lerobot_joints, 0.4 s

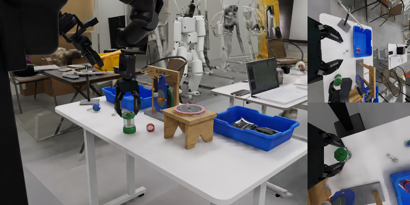R joints -67 -7 104 -74 -71 65 -4, 346 -5 81, 0 1 -100, 96 -29 0, 66. L joints 13 34 8 -136 88 73 58, 361 247 267, 55 -5 -84, -7 -100 1, 75. Camera -436 -1059 540, 64 71 -30, 75 -67 -1
{"right_j1.pos": -67.2, "right_j2.pos": -7.4, "right_j3.pos": 104.3, "right_j4.pos": -74.3, "right_j5.pos": -71.5, "right_j6.pos": 64.7, "right_j7.pos": -3.9, "right_grip.pos": 63, "left_j1.pos": 13.0, "left_j2.pos": 33.6, "left_j3.pos": 8.2, "left_j4.pos": -135.8, "left_j5.pos": 87.9, "left_j6.pos": 73.0, "left_j7.pos": 57.6, "left_grip.pos": 72}

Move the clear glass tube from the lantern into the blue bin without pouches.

{"right_j1.pos": -71.2, "right_j2.pos": -6.7, "right_j3.pos": 112.8, "right_j4.pos": -80.5, "right_j5.pos": -55.3, "right_j6.pos": 60.6, "right_j7.pos": 12.3, "right_grip.pos": 23, "left_j1.pos": 13.0, "left_j2.pos": 33.6, "left_j3.pos": 8.2, "left_j4.pos": -135.8, "left_j5.pos": 87.9, "left_j6.pos": 73.0, "left_j7.pos": 57.6, "left_grip.pos": 71}
